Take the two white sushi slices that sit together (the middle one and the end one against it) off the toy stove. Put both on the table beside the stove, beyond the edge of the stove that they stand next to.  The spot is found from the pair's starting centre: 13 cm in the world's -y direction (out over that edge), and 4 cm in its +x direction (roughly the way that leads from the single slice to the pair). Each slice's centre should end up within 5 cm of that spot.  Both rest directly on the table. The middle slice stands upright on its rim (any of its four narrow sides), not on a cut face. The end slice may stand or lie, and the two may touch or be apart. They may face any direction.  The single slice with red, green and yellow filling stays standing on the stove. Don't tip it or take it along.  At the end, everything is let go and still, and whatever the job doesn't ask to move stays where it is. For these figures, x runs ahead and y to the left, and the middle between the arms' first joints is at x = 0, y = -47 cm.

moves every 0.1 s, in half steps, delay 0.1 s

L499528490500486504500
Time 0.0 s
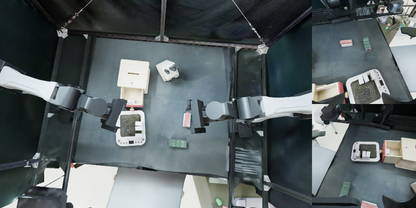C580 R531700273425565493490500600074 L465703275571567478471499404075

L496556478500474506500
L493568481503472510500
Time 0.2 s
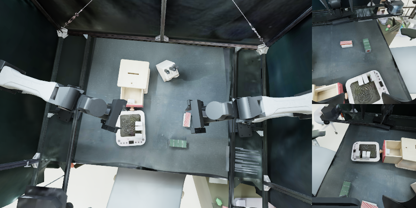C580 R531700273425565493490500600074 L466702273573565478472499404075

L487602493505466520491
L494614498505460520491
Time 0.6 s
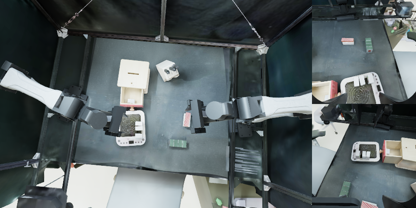C580 R531700273425565493490500600074 L466711269574566487486497401065

L501622514507472516495
L501616518507478516500
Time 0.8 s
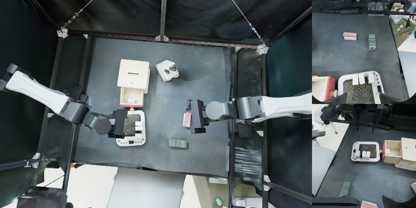C580 R531700273425565493490500600074 L467718268573568493493497400064

L491594517507484516500
L491586517507490514500
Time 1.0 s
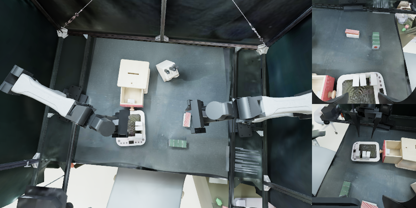C580 R531700273425565493490500600074 L468724268573569497498498400060

L493578515507494510500
L491580515507496512500
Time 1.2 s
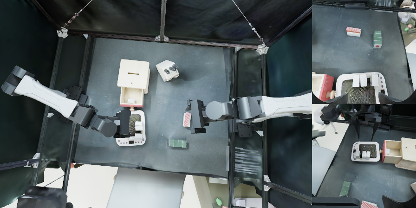C580 R531700273425565493490500600074 L470727268574568498500497400061

L485580517507496516500
L487574517507496516500
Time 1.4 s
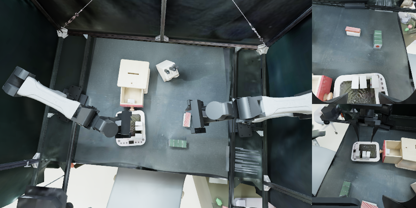C580 R531700273425565493490500600074 L470729268573568498500497400061

L487568517507496514500
L487566517507498514500
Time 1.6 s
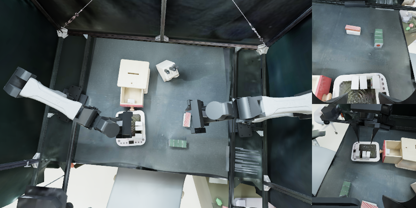C580 R531700273425565493490500600074 L471732268573568498500497400061

L485566517507498514500
L485566519507498514500
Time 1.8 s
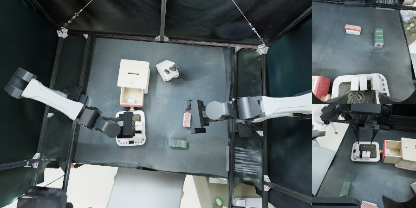C580 R531700273425565493490500600074 L471733268573568498501497400061

L481564517507498514500
L479558518507498516500
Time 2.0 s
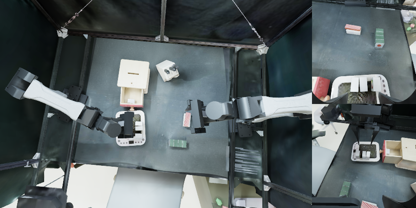C580 R531700273425565493490500600074 L472734268573568499501497400061

L479552518507500514500
L479548516507500514500
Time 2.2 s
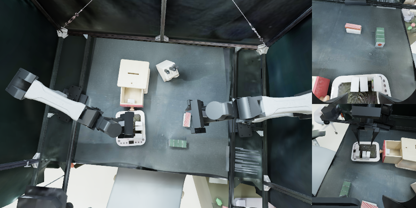C580 R531700273425565493490500600074 L472735268573568499501497400061

L479548516507500514500
L479548516507500514500
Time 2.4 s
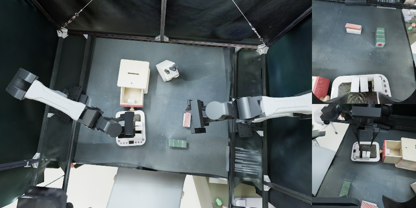C580 R531700273425565493490500600074 L471736269573569499501498400061

L483540513505500512500
L488522507503500508500
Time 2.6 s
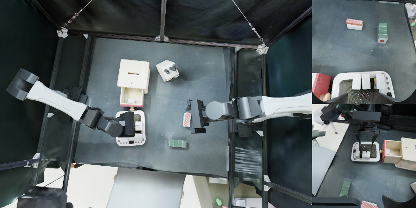C580 R531700273425565493490500600074 L470740270570572501502500400061

L496508502
L498502498
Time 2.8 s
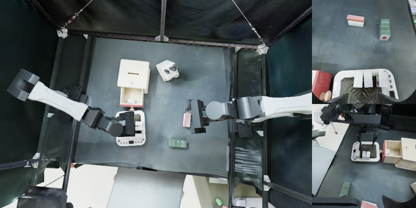C580 R531700273425565493490500600074 L469740270569572501502500400061

L498502500
hold
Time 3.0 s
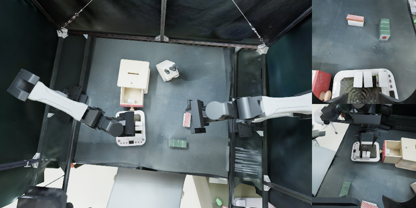C580 R531700273425565493490500600074 L469741270569572501502500400061

hold
hold
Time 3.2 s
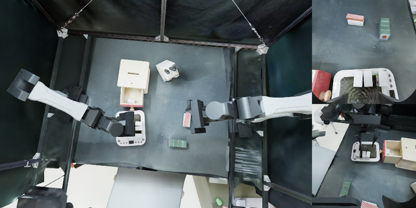C580 R531700273425565493490500600074 L469741270569573501502500400061

L512512501
L522524502
L532536502
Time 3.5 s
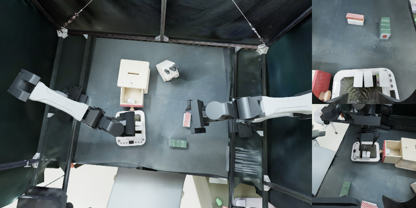C580 R531700273425565493490500600074 L471743271569573501502500400061

L534538499
L530534500
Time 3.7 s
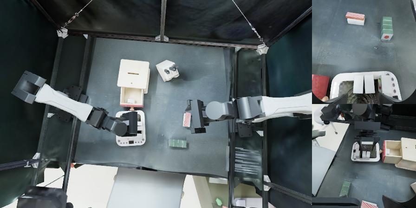C580 R531700273425565493490500600074 L473746271568573501502500400061

L528528500
L524514500500500496495
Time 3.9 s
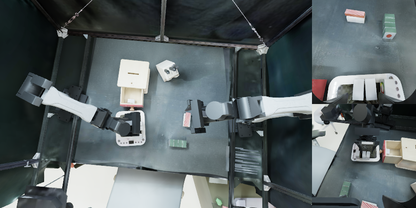C580 R531700273425565493490500600074 L475749271568574502502500400061

L520506499500500496495
L516498497
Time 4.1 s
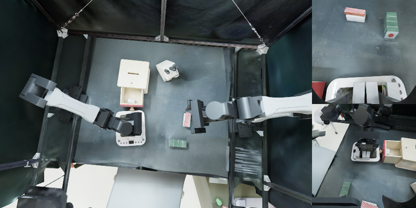C580 R531700273425565493490500600074 L476752271568574502502501400054

L514494497
L512490497
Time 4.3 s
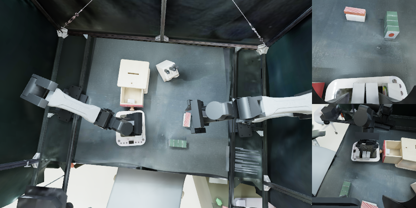C580 R531700273425565493490500600074 L476752272567574502502501400056

L512490497
L512488495
L512490495
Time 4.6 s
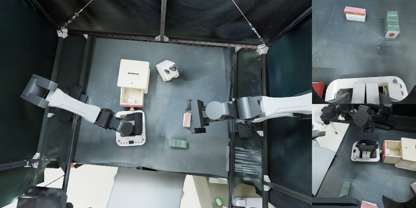C580 R531700273425565493490500600074 L476752272568574502502501400056

L510490495498500496495
L510492497498500496495
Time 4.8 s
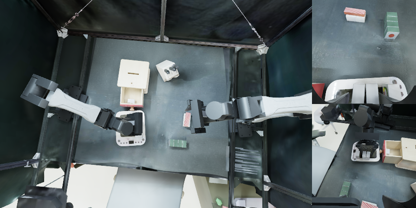C580 R531700273425565493490500600074 L477752272568573502502501400054

L508492497500500498490
L506494498500500498490
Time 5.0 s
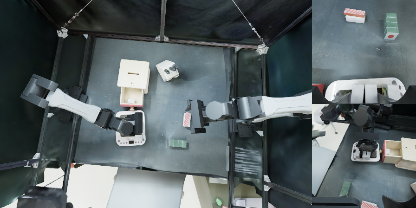C580 R531700273425565493490500600074 L477752271568573502502500400048

L506494498500500498490
L506494498500500498495
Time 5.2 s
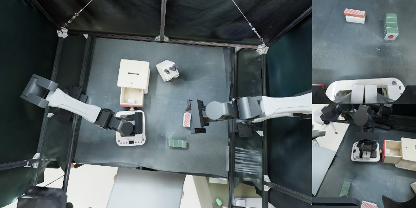C580 R531700273425565493490500600074 L477752271568573502502500400044

L506494498500500498495
L504484498500500498495
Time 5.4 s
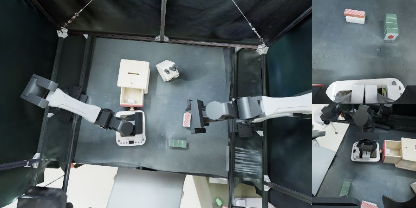C580 R531700273425565493490500600074 L477752271569573501502500400044

L502476500500500500505
L508462501
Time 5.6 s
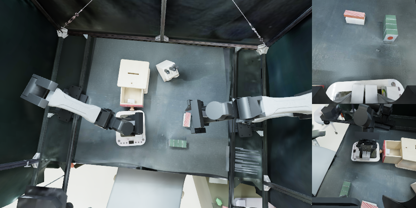C580 R531700273425565493490500600074 L477751271568573502502501400044

L518450503
L520454502498500494500
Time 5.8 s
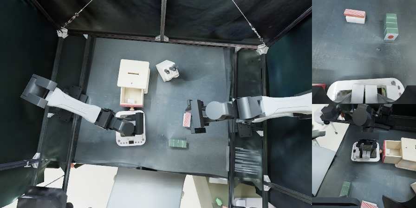C580 R531700273425565493490500600074 L478749271567574502502501400044

L514468501498500494500
L500482500
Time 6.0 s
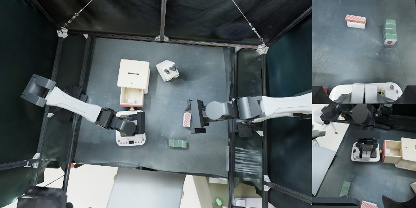C580 R531700273425565493490500600074 L480747272568573502502501400044

L498486500
L498486500
